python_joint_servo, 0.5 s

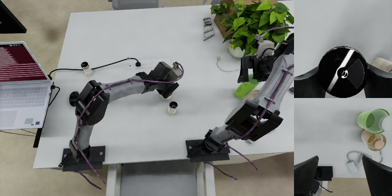R joints -42 84 97 -82 -18 -39, 228 -471 253, 46 1 -89, 0 -100 -1, 87. L joints -55 121 92 -18 6 4, 303 -138 74, 32 -61 -73, -88 -48 2, 56. Camera -149 -9 853, 47 -1 -88, -6 -100 -2
right.servo_j([-0.731, 1.462, 1.689, -1.434, -0.321, -0.673])
right.gripper.move(0.087)
left.servo_j([-0.955, 2.109, 1.614, -0.319, 0.097, 0.078])
left.gripper.move(0.056)

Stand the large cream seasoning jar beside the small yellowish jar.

left.servo_j([-0.889, 1.757, 1.244, -0.253, 0.295, 0.263])
left.gripper.move(0.015)
